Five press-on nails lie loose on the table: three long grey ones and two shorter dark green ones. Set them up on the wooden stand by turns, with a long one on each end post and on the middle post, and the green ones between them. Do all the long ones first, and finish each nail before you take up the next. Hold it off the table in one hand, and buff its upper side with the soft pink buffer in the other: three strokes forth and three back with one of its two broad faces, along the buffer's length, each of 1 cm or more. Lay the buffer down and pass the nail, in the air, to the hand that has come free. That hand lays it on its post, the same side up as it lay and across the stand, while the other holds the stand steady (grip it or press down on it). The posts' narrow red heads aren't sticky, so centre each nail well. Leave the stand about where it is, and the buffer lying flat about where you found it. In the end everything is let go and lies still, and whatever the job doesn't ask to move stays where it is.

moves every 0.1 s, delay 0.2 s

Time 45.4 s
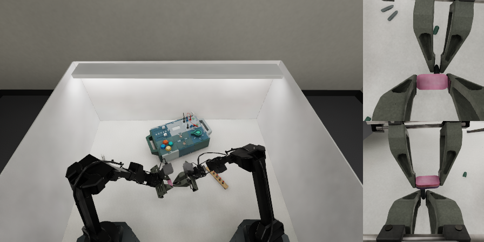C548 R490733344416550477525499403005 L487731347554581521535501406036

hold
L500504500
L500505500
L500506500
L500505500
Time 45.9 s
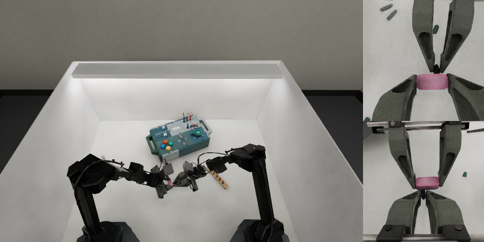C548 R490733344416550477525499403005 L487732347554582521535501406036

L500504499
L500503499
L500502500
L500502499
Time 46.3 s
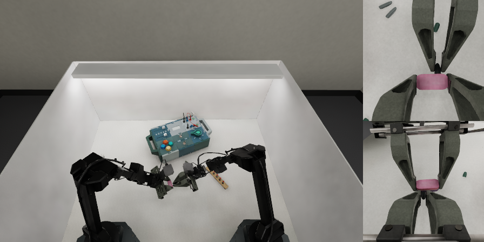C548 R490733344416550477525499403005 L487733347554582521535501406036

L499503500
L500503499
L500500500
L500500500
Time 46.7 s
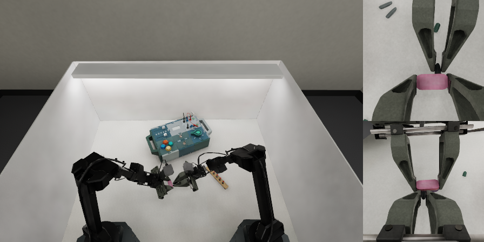C548 R491734344416550478525499403005 L488734347554581521535501406036

hold
hold
hold
L500501496500503500490
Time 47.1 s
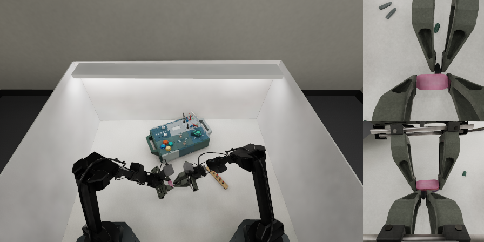C548 R491734344416550478525499403005 L488734347554581521534501406036

L501501493500506500490
L503501488500510500490
L503500486500512500490
L502501487499510500490
L501501490499507500490
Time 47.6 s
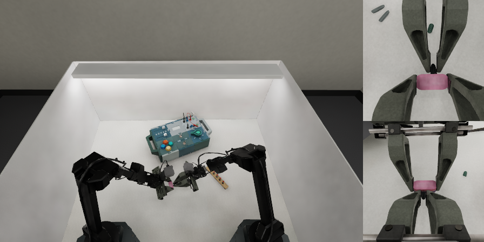C548 R491734344416550477525498403005 L489734345556581517527502404036

L499501497499500500490
L498500504499494500490
L496501509499489500490
L495501512500487500490
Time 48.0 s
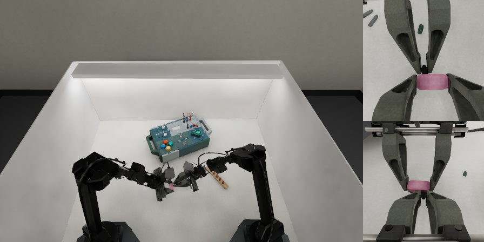C548 R491734344416550477525498403005 L489734343557581513520502402036

L495501510500489500490
L496501507500492500490
L498501498500500500490
L499502492499506501490
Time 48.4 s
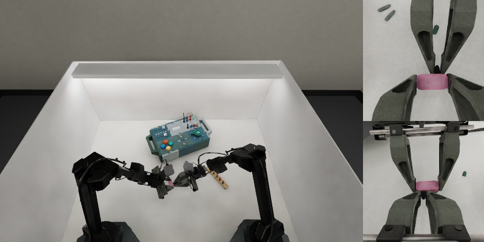C548 R491733344416550478525498403005 L488734347555581521533501406036

L501502486499511501490
L502502484499513500490
L502501486500511500490
L501501489500508500490
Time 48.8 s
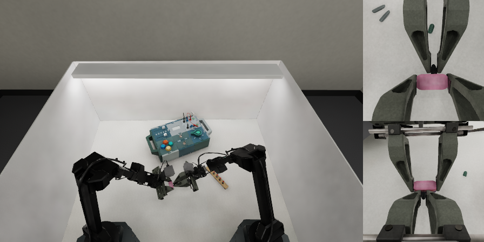C548 R491734344416550477525498403005 L489734345556581517528502404036

L499501497499501500490
L497501504499495500490
L495501508499490500490
L495501513499486500490
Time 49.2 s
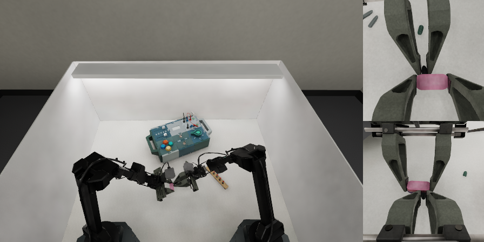C548 R491734344416550477525498403005 L489734343557581514521502402036

L495501511499488500490
L496501508500492500490
L498501499500500500490
L500501493500506501490
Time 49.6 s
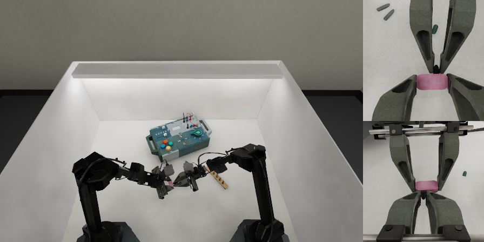C548 R491734344416550478525498403005 L488734347555581521534501406036

L501501488500511501490
L502501485500513500490
L502500486500511500490
L501501489499508500490
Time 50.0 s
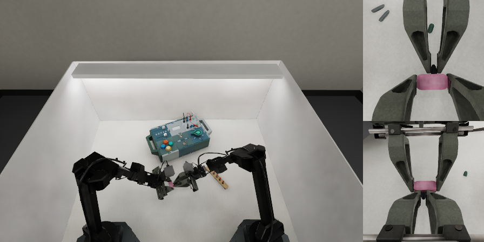C548 R491734344417550477525498403005 L489734345556581517527502404036

L498501497499500500490
L497500504499494500490
L496501509499490500490
L495501512500487500490
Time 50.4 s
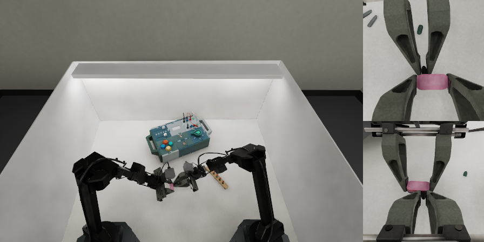C548 R491734344416550477525498403005 L489734343557581514521502402036

L495501511500488500490
L496500508500491500490
L496501503499495500490
L497501500
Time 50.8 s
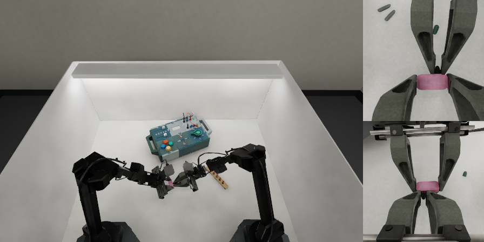C548 R490733344416550478525498403005 L488734347555581521534501406036

L498501499
L498501499
L498501498
L498501498
L498501499
L498501498
L498501498
hold
L499501499
L499502500
L499502500
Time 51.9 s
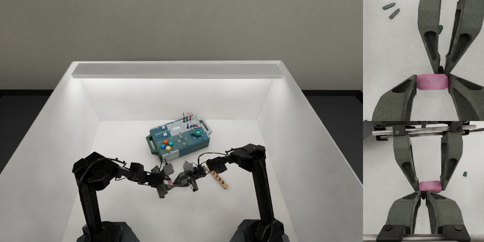C548 R491733344416550477525498403005 L488734348554581522537501407036

L500503500
L500500500
L500500500
hold
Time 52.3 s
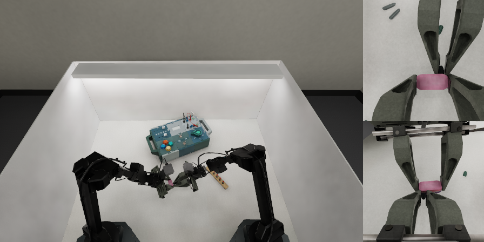C548 R491734344416550477525498403005 L488734348554581523537501407036

hold
hold
L501500495500504500490
L502500491500508500490
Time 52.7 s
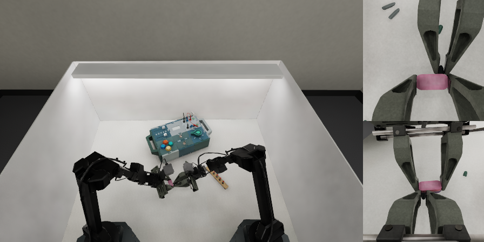C548 R491734344416550477525498403005 L488734348554581522537501407036

L503500487500511500490
L504500485500514500490
L503499486500512500490
L502500488500509500490
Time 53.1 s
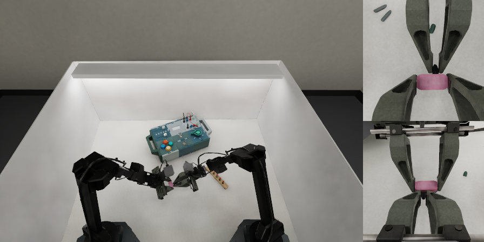C548 R491734344416550477525498403005 L489734346556581518528502404036

L501500497500501499490
L499500503499495499490
L498501508499490500490
L497500513500487500490
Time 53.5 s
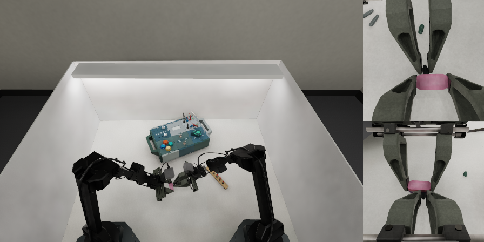C548 R491733344416550477525498403005 L489734343557581514522502402036

L496501512500489500490
L496501508500492500490
L500500501500499500490
L502500494500505500490
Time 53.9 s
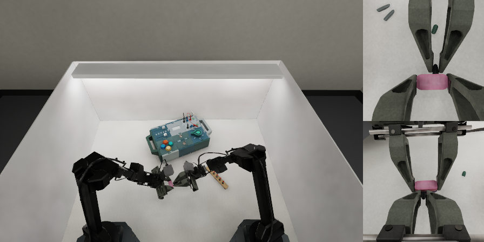C548 R491733344416550478524498403005 L488734347556581520533501406036

L503500489500511500490
L504500485500513500490
L503500488500511500490
L503500490500508500490
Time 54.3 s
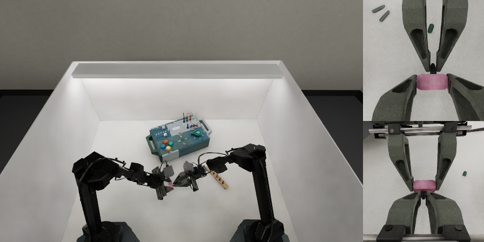C548 R491734344416550477525498403005 L488734346556581519529502404036

L502500498499501500490
L500500504499495500490
L499500510500490500490
L497500513500487500490
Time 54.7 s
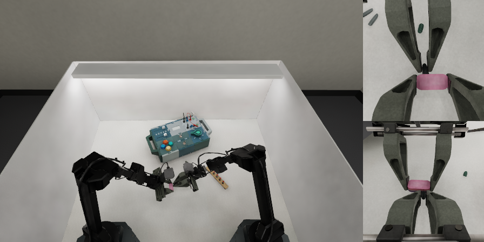C548 R491734344416550477525498403005 L489734343557581514521502402036

L497500511500489500490
L498499509500492499490
L500500501500499500490
L502500495500505500490
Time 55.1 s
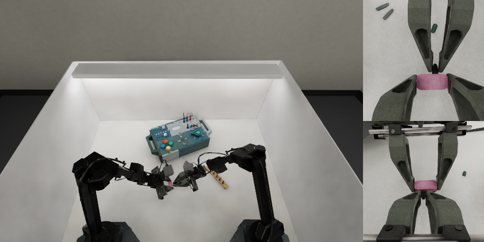C548 R491734344416550478525498403005 L488734347555581520534501406036

L503500490501510500490
L504500486500513500490
L504500487500511500490
L503499490500509499490
